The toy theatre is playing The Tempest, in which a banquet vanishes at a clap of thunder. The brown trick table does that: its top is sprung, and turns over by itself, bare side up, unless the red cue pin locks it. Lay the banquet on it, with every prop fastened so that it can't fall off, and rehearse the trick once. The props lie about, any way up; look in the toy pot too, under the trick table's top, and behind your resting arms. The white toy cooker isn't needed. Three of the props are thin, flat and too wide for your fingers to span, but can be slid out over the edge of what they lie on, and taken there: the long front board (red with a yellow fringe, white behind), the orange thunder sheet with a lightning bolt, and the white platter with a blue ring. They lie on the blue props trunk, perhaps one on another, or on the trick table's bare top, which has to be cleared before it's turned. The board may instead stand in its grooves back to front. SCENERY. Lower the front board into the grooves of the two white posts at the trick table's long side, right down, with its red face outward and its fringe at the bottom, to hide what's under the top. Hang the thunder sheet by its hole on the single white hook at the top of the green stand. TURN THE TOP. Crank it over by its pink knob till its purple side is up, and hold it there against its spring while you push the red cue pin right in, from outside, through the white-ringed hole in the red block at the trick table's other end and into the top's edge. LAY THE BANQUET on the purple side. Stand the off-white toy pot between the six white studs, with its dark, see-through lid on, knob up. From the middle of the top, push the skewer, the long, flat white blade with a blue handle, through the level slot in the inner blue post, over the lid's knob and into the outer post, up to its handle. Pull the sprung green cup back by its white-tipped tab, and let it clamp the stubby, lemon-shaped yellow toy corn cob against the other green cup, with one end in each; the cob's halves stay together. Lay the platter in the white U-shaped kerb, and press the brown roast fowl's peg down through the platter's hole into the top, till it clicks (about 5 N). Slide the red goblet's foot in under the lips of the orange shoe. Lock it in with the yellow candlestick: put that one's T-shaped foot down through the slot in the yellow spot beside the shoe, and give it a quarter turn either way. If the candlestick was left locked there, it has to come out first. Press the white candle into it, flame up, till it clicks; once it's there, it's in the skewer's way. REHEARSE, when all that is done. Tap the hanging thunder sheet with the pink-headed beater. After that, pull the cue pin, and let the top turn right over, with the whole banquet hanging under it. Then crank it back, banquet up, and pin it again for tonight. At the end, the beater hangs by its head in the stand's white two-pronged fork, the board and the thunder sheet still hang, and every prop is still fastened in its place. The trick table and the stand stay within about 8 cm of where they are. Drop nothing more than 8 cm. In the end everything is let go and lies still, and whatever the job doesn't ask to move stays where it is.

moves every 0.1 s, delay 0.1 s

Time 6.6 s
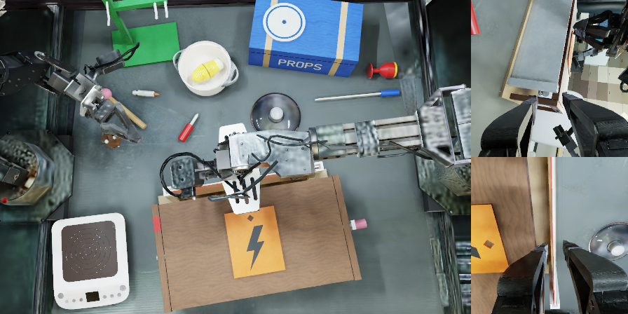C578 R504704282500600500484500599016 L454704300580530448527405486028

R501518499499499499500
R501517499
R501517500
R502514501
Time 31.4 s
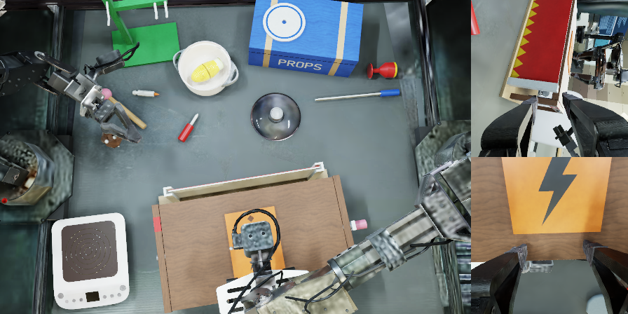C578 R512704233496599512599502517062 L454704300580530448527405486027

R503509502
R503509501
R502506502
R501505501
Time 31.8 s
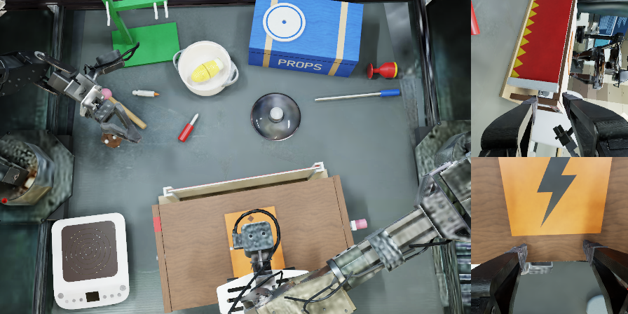C578 R512706233497599513599501516062 L454704300580530448527405486027

R501503500
hold
hold
hold
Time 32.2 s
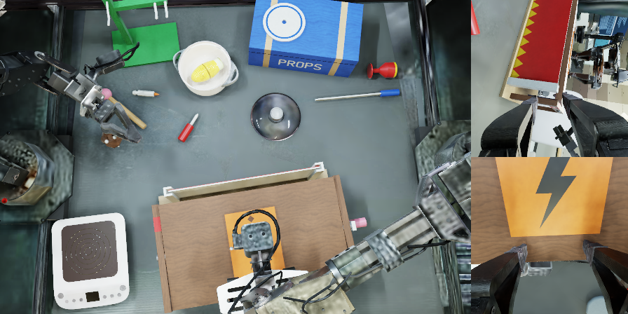C578 R512707233498599513599500516062 L454704300580530448527405486027

hold
R500500500
R501502500
hold
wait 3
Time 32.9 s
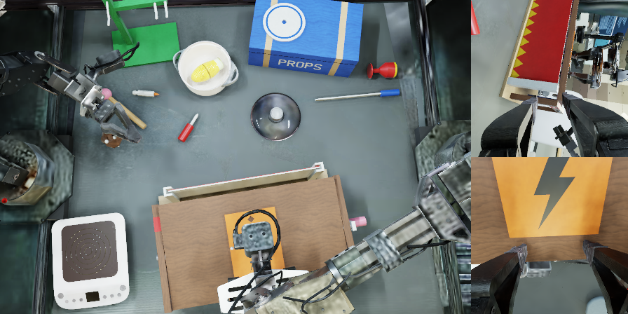C578 R513707233498599514599500516062 L454704300580530448527405486027

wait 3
R499500506
R498499513
R497499518
R495496523
R494492526
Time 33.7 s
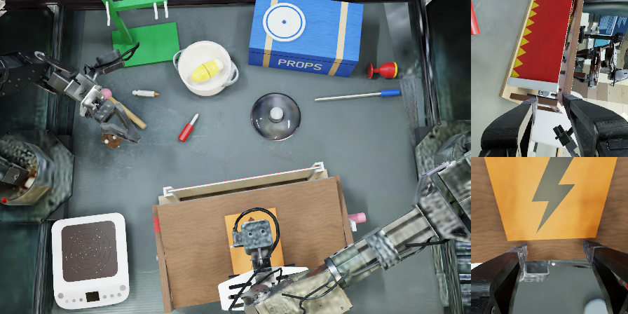C578 R513709235499599514598498517062 L454704300580530448527405486027

R493491528
R493491529
R492491531
R491492533
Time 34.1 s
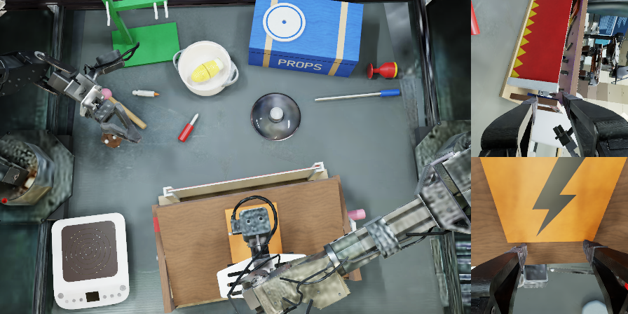C578 R513709239499599513598498519062 L454704300580530448527405486027

R491493534
R491493536
R491494538501503501500
R491495534501503501500
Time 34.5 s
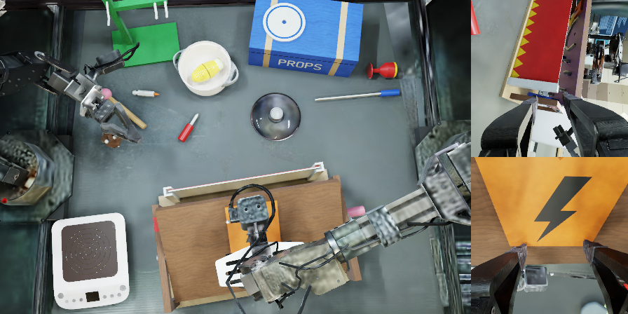C578 R512708244498599512598499520062 L454704300580530448527405486027

R491496533502503501500
R492498535502503501500
R491498537503503501500
R491499538503504501500
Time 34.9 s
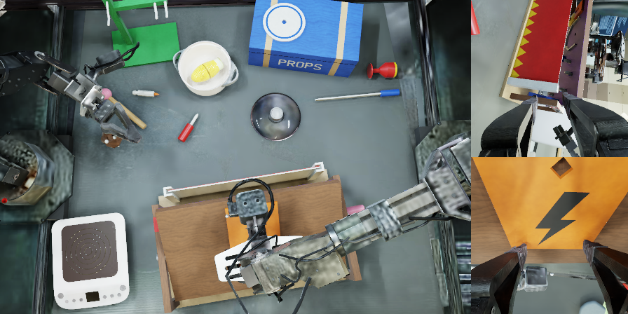C578 R511707245498599510598500520062 L454704300580530448527405486027

R491499540503504500500
R490499542503504500500
R490500543503504500500
R491500541504505500500
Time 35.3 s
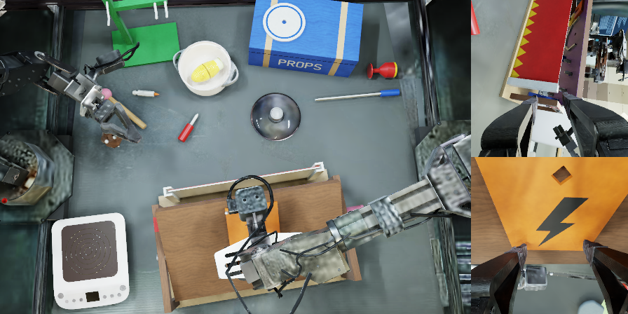C578 R511706246497600509598501522062 L454704300580530448527405486027

R491501540504505500500
R491503539504505500500
R491503539504505500500
R492504537504505499500
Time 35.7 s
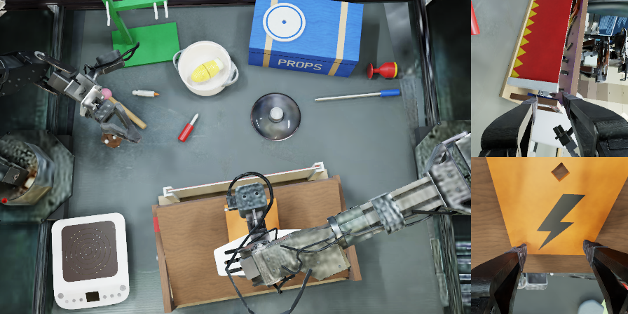C578 R511705247497600509598501521062 L454704300580530448527405486027

R492505536504505499500
R492506535504504499500
R492506535504504499500
R492506533504504499500
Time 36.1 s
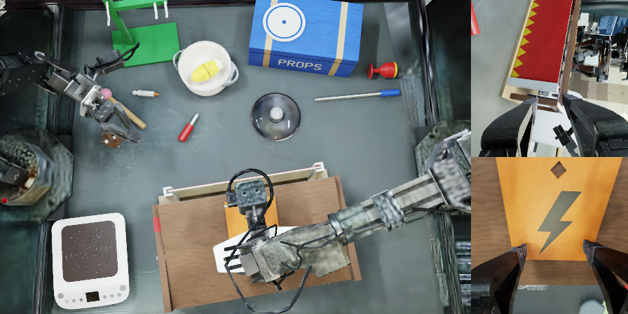C578 R511705249497600509598501520062 L454704300580530448527405486027

R494508531504504499500
R495508525503503499500
R496508518503502499500
R497508518503502499500
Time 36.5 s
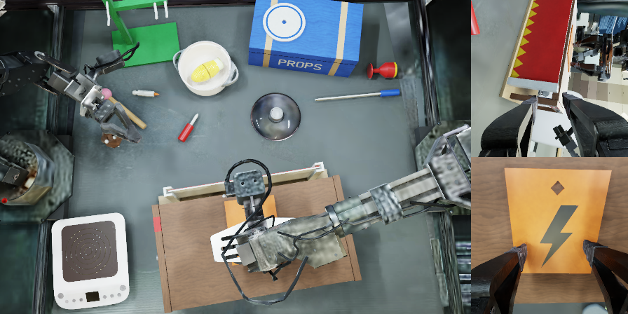C578 R509704253496599511598501519062 L454704300580530448527405486027

R497508517502502499500
R497508517502502499500
R497508520502502498500
R496508522502502498500
R496508525502502499500
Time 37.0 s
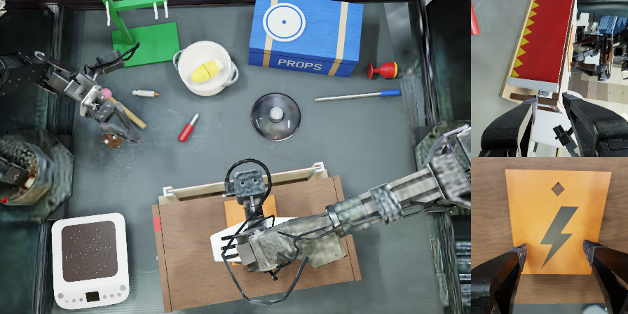C578 R509704253496599511598502519062 L454704300580530448527405486027

R496508527502502498500
R496507526502503499500
R497508522502503498500
R498501513502502498500
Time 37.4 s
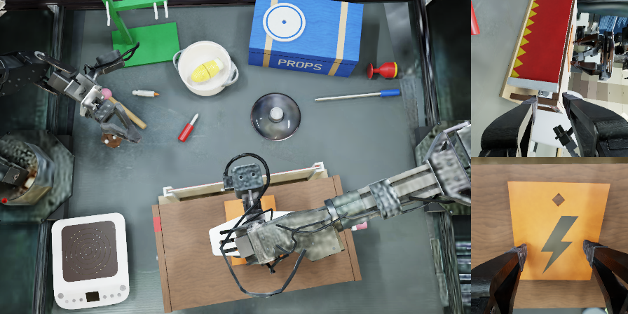C578 R509704255496599511598502519062 L454704300580530448527405486027

R499493507502502498500
R499487500
R499480492
R497483492
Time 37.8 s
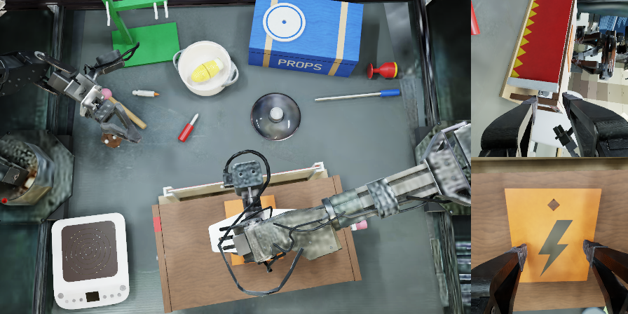C578 R510703257499599513599498517062 L454704300580530448527405486027

R497491494
R496495499
R496496500
R496496501
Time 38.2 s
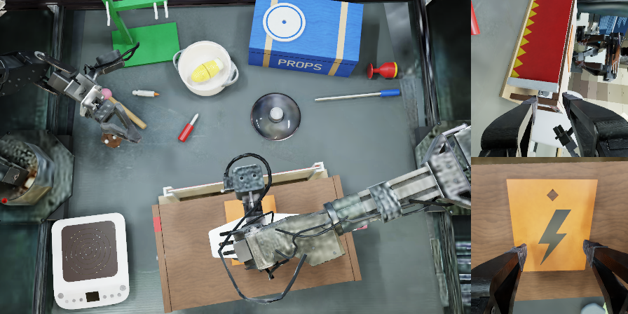C578 R510700255500599513599498517062 L454704300580530448527405486027

R496496501
R497498501
hold
hold
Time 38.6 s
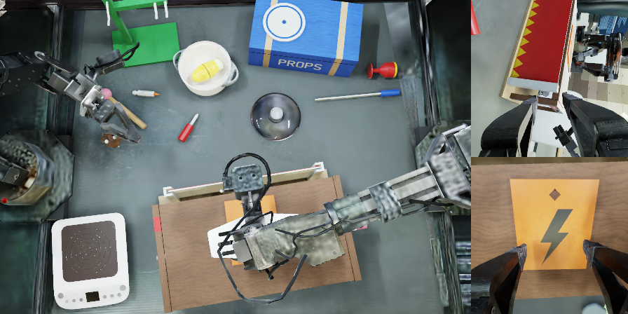C578 R509699255499599513599499517062 L454704300580530448527405486027

hold
R500505498500501501500
R501510496
R502513497500502500500
R504513496
R504513497500502499500
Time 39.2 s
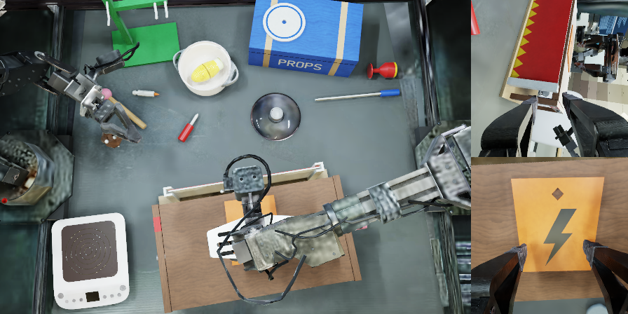C578 R508701254497599513599501515062 L454704300580530448527405486027

R504512497
R503512499
R504513499
R503510500
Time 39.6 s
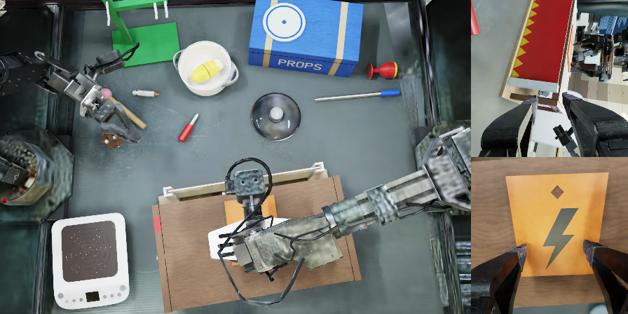C578 R509704253497599513599501513062 L454704300580530448527405486027

R503508499
R503507500
R503508499
R503507500
R503508500
R504508499
R503508499
R503508500
R504507500
R503508499
R503506503
R503505505
R502504508
R502504509
R502502511
R502500514
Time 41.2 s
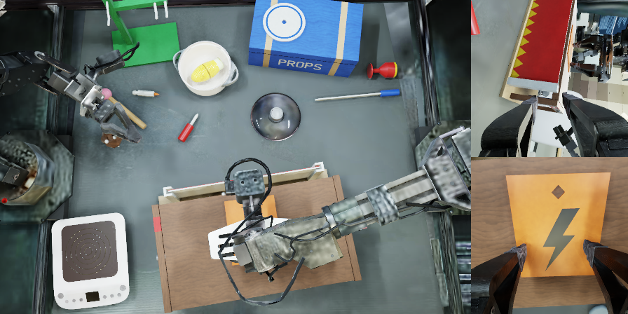C578 R508704253497599513599501514063 L454704300580530448527405486027

R502500514
R502500513
R503501510
R502501509
